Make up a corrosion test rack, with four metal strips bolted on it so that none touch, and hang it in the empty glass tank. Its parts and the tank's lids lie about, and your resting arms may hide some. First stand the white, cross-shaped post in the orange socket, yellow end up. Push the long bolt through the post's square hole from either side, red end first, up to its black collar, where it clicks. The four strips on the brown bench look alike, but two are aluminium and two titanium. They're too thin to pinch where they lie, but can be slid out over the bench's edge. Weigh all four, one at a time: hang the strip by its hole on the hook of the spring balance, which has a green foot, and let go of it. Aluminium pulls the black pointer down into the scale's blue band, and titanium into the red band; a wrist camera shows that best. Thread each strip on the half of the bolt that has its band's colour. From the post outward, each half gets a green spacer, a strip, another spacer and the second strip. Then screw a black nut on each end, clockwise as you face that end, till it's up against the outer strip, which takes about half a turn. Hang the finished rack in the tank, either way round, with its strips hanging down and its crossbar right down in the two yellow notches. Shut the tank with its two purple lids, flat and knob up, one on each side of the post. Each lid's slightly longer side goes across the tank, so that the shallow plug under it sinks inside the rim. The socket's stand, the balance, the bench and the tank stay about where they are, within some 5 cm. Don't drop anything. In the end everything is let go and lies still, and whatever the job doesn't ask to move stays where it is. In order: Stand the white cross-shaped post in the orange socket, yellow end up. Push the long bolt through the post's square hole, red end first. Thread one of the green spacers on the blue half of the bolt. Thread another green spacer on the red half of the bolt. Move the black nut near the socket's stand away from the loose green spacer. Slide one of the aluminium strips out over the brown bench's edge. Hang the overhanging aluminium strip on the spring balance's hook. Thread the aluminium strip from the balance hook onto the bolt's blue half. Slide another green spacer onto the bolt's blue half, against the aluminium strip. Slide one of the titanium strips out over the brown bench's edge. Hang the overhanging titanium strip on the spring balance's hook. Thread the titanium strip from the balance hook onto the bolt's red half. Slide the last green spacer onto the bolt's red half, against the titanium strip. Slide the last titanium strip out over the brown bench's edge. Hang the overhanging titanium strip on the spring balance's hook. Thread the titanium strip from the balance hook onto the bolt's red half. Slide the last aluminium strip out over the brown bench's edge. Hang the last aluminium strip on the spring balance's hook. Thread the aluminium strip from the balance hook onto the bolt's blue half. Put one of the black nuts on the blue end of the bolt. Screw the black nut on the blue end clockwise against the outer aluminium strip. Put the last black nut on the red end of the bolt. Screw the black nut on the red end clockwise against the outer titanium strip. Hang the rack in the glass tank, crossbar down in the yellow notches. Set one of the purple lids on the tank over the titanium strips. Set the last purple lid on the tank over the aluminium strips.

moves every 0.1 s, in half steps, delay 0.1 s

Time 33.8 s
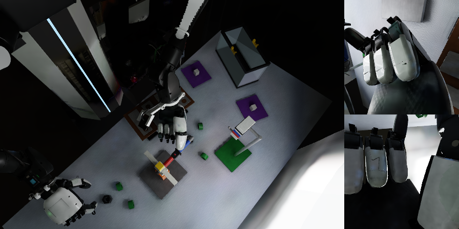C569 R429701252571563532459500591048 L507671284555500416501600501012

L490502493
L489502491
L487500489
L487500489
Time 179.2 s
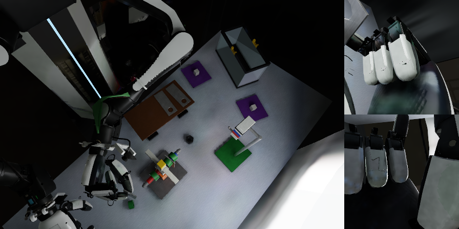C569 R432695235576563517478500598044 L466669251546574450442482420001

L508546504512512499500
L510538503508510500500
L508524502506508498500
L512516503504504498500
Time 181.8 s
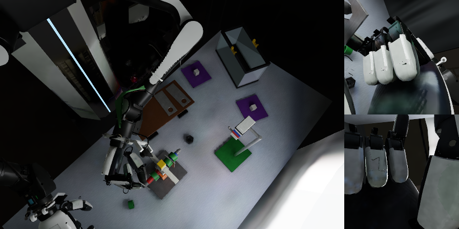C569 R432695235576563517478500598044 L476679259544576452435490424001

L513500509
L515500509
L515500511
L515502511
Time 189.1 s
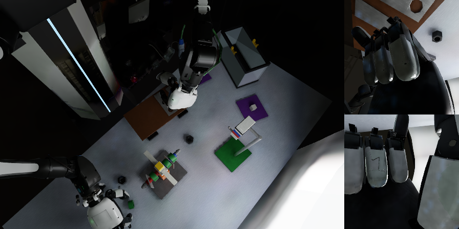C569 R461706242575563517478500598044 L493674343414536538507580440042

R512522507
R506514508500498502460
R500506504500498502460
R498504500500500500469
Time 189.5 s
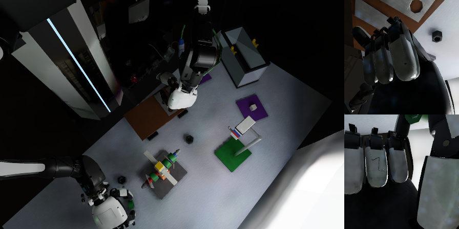C569 R463709243575563518477499597027 L493674343414536538507580440042

R498502500500500500477
R498502500500500502477
R498502502500500502477
R500476500
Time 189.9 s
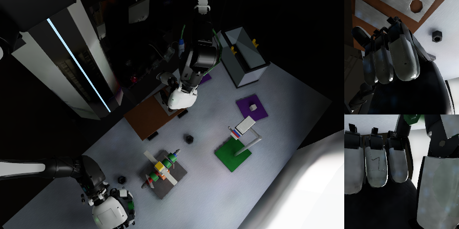C569 R463709243575563517477500597027 L493674343414536538507580440042

R500452502
R502456498
R504472494
R502490496
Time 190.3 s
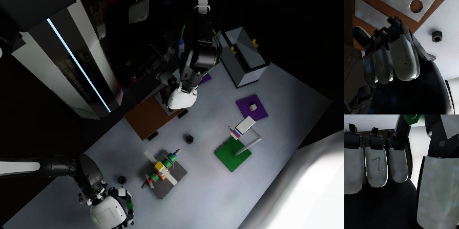C569 R462704243575564517478500597027 L493674343414536538507580440042

R502496498
R502496502
R502496500
hold
hold
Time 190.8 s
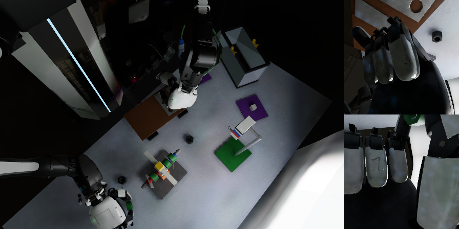C569 R463703243575564517478500597027 L493674343414536538507580440042

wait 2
R506470504504486502490
R514442507506470506490
R520416501506464502490
R518406495506466498490
R516402495504466492490
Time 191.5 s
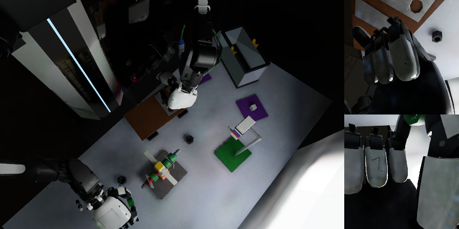C569 R465692246564567538455493589027 L493674343414536538507580440042

R516402499501466488490
R518406507499466488490
R525408515499468484490
R527436516501480486490
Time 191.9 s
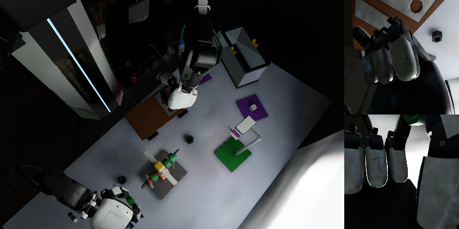C569 R469676248556563553433497575027 L493674343414536538507580440042

R523466513502494492490
R517486513
R515492515500498498490
R515496515
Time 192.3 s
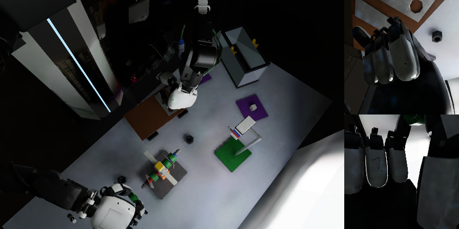C569 R471671249557561555432499573027 L493674343414536538507580440042

R515496515
R515496513500498498490
R513496513
R509500510
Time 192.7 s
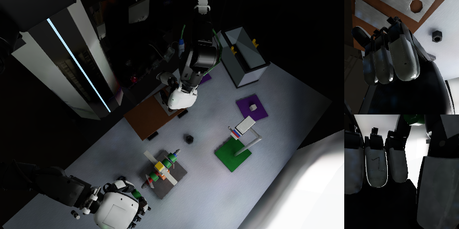C569 R474670251557561555431500572027 L493674343414536538507580440042

R504500506
hold
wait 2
R506500506
R511500509
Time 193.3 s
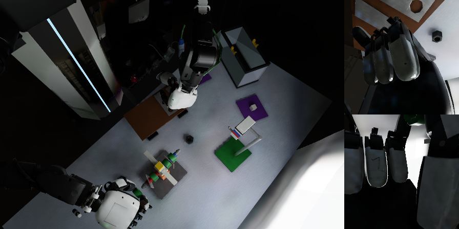C569 R474670252557561555431500572027 L493674343414536538507580440042

R511500511
R511500513
R511500513
R513500513
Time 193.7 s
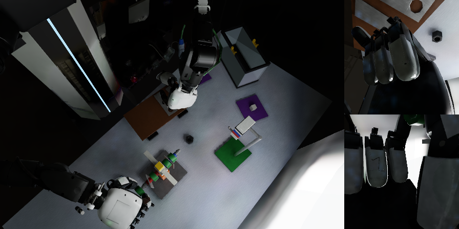C569 R476670254557561555431500572027 L493674343414536538507580440042

R513500513
R513500513
R513500513
R515500513
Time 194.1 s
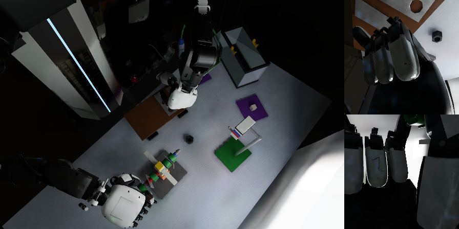C569 R478670256557561555431500572027 L493674343414536538507580440042

R515498515
R515498515
R513498515
R513500513
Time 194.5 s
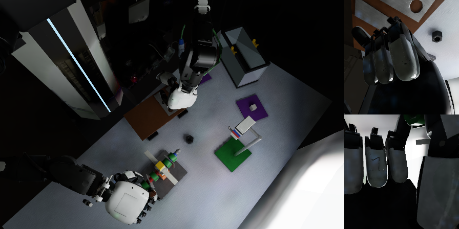C569 R480670258557561555431500572027 L493674343414536538507580440042

R513500513
R515500515
R515500515
R515500517
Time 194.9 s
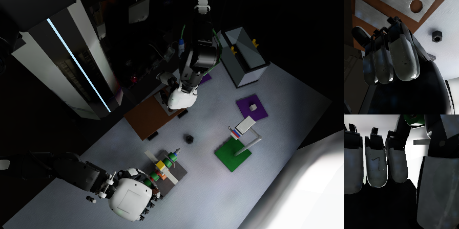C569 R482670259557561554431500572027 L493674343414536538507580440042

R513500517
R511500513
R507500510
R504500506
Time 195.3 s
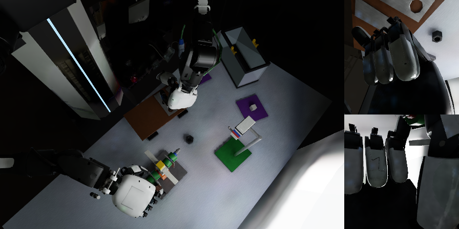C569 R484670261557561555431500572027 L493674343414536538507580440042

hold
hold
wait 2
R500500502500498500523 L500524502
R500500500500498500523 L500550500
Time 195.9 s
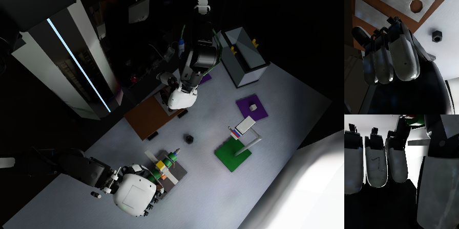C569 R484670262557561555431500572027 L493675343414535537507580440042

R500500500500500500519 L500538502
R500500498500500500511 L498514498
R481486481500500500508 L496502496
R460474462500500500506 L498500496
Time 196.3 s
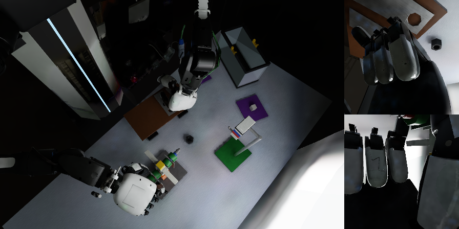C569 R484670263555561557429499570038 L493680344414535537508581441042

R461472456500502498505
R449480453494508500509
R435488458490508505509
R432490462488506507507
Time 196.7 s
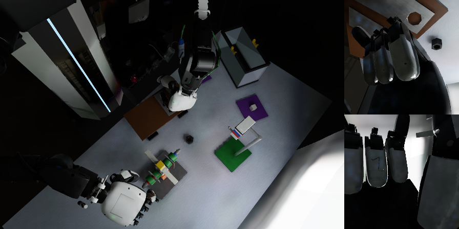C569 R477666256555563555430500571041 L493680344414535537508581441042

R428502468486508509506
R424514474483510511505
R419524481483508515505
R417528483481508517505
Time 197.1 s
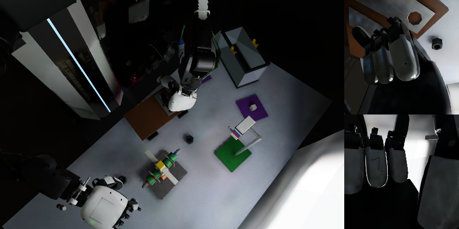C569 R465667251554571546432504574043 L493680344414535537508581441042

R417528481481508519500
R417528483481508521500
R417526485483508521500
R417526487481508521500
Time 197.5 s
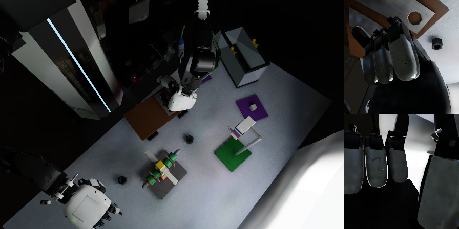C569 R451671248548581534435506576043 L493680344414535537508581441042

R421524486483506521500
R417524489483506525500
R415522487483506525500
R421518488485506523500
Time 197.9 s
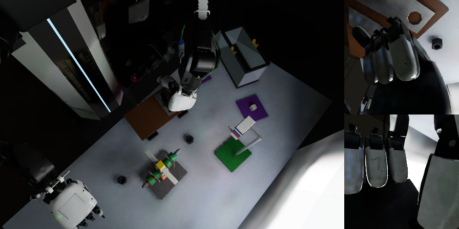C569 R436676246537591521438507578043 L493680344414535537508581441043

R419518489488504527500
R419516491488504527500
R425514492487504523500
R448510495491502517500
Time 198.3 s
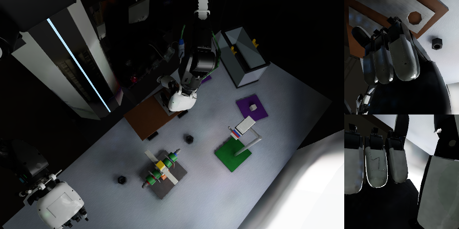C569 R424679244525596513439505579043 L493680344414535537508581441043

R456508497495502516500
R460506496495502514500
R462504496495502512500
R466504496497500510500
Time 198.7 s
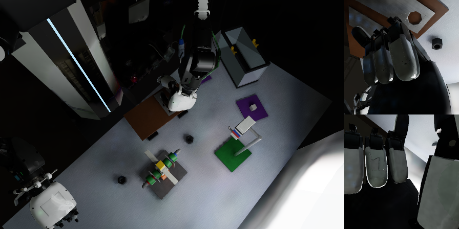C569 R416680243516598509440502580043 L493680344414535537508581441043

R472502498497500510500
R474502495497502510500
R480502497498502506500
R482502497498500506500
